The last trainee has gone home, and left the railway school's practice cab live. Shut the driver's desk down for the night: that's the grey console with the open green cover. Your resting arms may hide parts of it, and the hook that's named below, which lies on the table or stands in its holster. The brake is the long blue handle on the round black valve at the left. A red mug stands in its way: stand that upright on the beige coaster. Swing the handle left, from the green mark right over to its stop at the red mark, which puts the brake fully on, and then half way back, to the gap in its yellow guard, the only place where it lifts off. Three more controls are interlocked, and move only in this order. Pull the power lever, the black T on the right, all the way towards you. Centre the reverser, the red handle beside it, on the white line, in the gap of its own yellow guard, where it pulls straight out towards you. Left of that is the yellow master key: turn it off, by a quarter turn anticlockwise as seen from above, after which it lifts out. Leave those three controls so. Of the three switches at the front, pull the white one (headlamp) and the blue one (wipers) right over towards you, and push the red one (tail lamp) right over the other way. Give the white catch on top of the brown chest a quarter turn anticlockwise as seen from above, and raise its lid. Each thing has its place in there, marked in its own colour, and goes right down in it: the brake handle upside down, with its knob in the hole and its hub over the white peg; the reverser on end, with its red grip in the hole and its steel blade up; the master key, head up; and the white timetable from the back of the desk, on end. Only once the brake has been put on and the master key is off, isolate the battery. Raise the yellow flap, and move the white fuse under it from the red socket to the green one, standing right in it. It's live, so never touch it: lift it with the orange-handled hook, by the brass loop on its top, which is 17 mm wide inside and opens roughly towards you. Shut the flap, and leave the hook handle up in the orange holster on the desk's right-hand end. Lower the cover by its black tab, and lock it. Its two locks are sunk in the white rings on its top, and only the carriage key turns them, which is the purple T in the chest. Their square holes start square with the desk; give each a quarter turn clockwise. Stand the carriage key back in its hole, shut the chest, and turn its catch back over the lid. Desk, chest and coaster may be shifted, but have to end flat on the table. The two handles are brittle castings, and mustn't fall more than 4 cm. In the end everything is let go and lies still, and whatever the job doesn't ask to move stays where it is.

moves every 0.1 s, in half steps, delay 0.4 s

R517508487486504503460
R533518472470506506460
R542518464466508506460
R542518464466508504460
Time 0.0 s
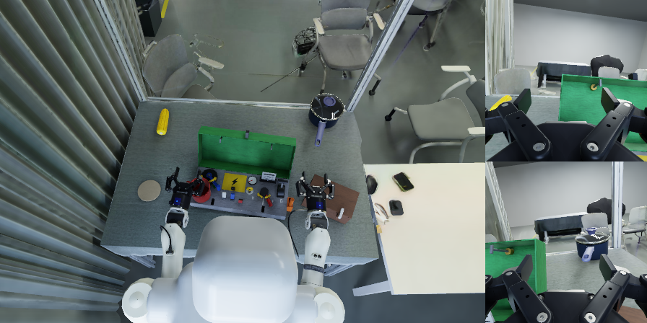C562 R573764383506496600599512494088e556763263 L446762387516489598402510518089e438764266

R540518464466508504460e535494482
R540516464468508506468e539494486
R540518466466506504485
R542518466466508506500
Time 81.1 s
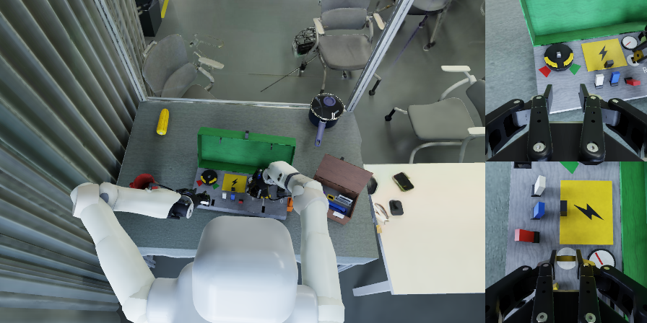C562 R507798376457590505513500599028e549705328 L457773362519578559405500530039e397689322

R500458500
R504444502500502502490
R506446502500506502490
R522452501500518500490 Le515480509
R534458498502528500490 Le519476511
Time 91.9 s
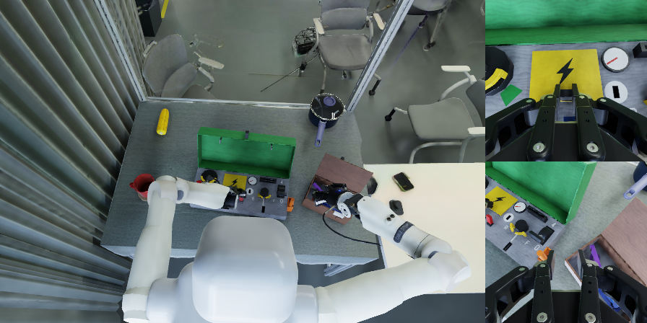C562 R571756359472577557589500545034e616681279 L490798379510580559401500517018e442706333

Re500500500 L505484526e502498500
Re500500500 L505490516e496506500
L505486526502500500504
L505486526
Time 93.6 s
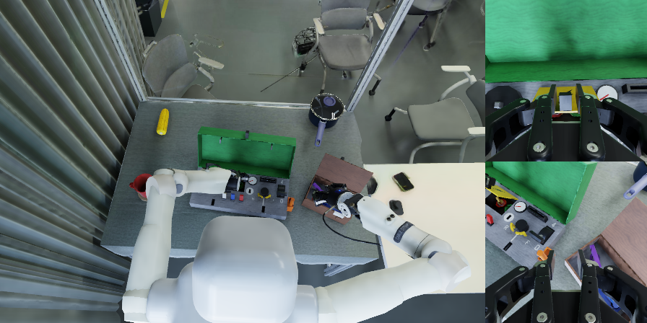C562 R571756359472577557589500545034e616681279 L492784389510579560401500517028e443697335

L484532465496522500500e490492501
L487532481496518502500e500496500
L494532506498518502500
L499538522500518500500
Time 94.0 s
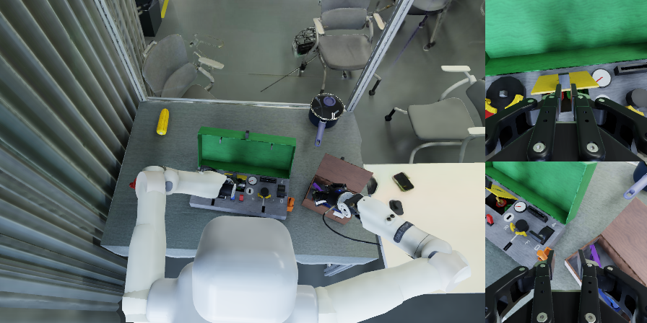C562 R571756359472577557589500545034e616681279 L490783381517580557404500527015e437693335

L497532524500514502500
L499522520498512502500
L503500526500514500500
L504488530500516500500
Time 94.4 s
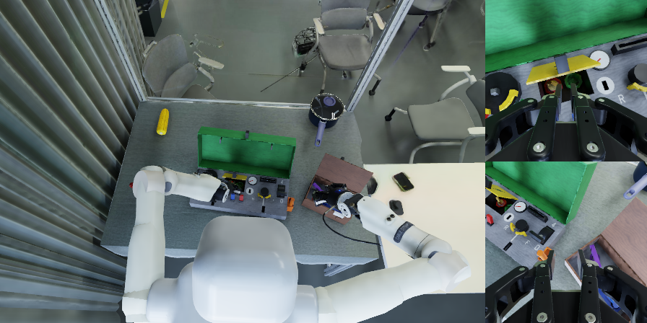C562 R571756359472577557589500545034e616681279 L489789379525581553409501542015e436693335

L504478546502510500500
L505478556
L507488554
L507496548
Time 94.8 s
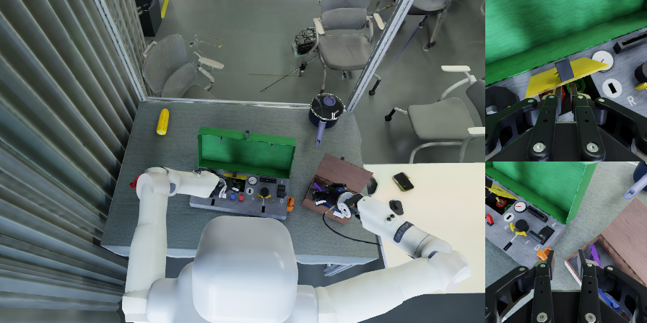C562 R571756359472577557589500545034e616681279 L489792384530582549414501551015e438695335

L497496488496492502514
L489488437492486504514
L488490427488484499509
L489496445488480495500
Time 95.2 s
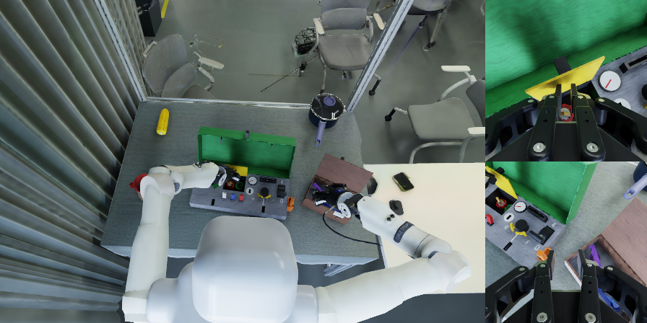C562 R571756359472577557589500545034e616681279 L490789394532581549416500554015e440695335

L490510456483474489500
L494516464481474485500e464524496
L490524468483474485500
L492526468483474485500
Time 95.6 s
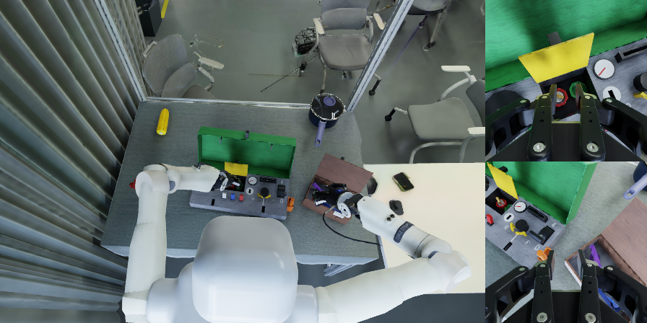C562 R571756359472577557589500545034e616681279 L488788385526584547411503545028e437692335

L495516480490486493500
L498506492496496498500
hold
hold
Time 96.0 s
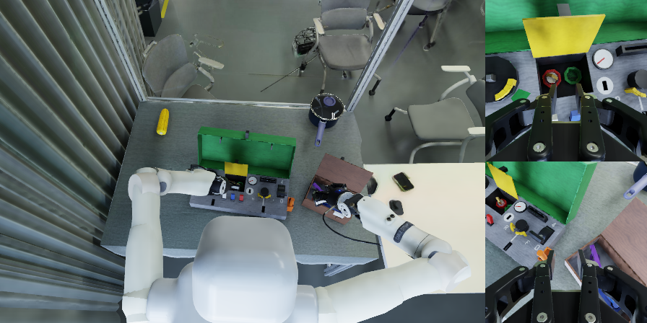C562 R571756359472577557589500545034e616681279 L487791378526587542405516527028e432695334

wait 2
L500516496
L500530496
L500536498
L500536498
L500522498
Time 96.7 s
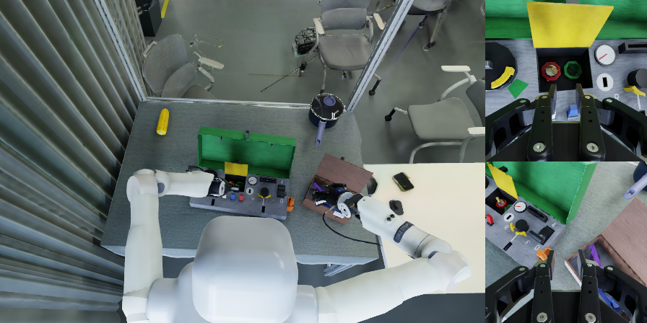C562 R571756359472577557589500545034e616681279 L487792376526587541404519522028e430697334

L500510498
L499498490
L497494476
L494492470
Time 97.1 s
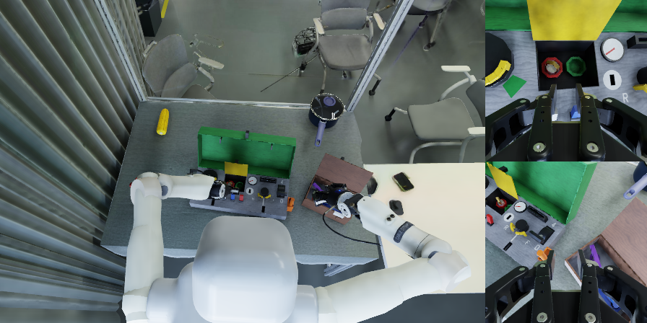C562 R571756359472577557589500545034e616681279 L486798376526588540404519522028e431701334

L494494466
L494500466
L496502468
L499502482
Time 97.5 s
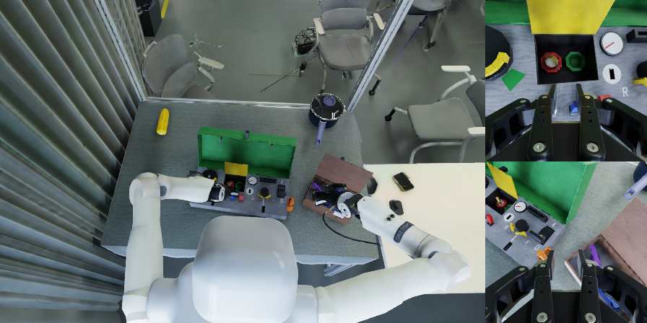C562 R571756359472577557589500545034e616681279 L486798373527587541404519522028e430701334

L500502492
L494462500500502500500
L486424505
L464414508510510499472
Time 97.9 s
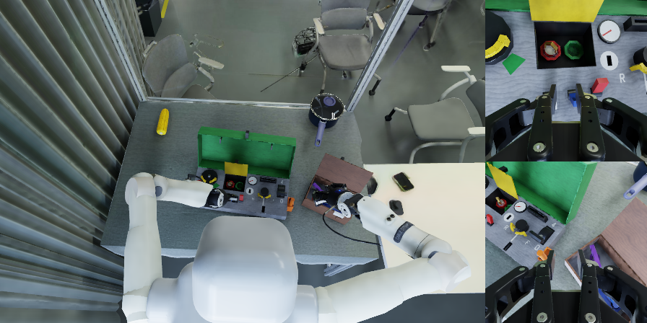C562 R571756359472577557589500545034e616681279 L485798367526587541404518522028e427700333

L442424501518518501472
L417432490520522503484
L409428489524524503500e404436457
L403430487524524505500e403440445
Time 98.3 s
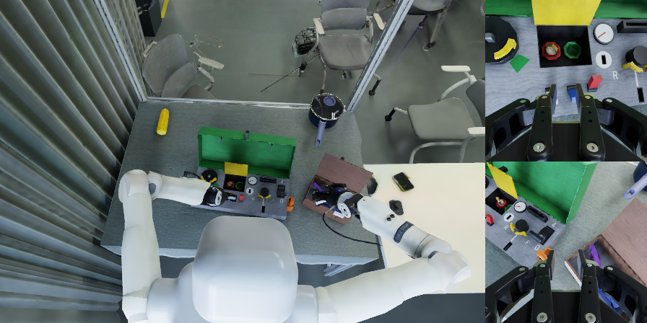C562 R571756359472577557589500545034e616681279 L483789366527587540405518525022e423694333

L407432483522524503500
L419438488518520503500
L429446492516516503500
L448458495514514501500
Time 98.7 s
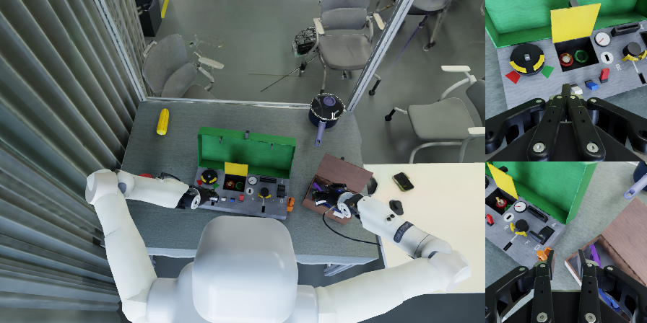C562 R571756359472577557589500545034e616681279 L467775364534581548411511544000e407681326

L458468494510510501500
L478482497506504502500
L492492500e487500489
Le494504494
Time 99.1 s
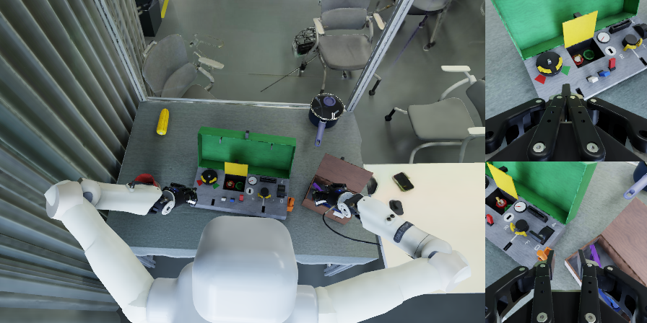C562 R571756359472577557589500545034e616681279 L452764361540575552418503558000e392671315

hold
hold
hold
R477540489510492507500
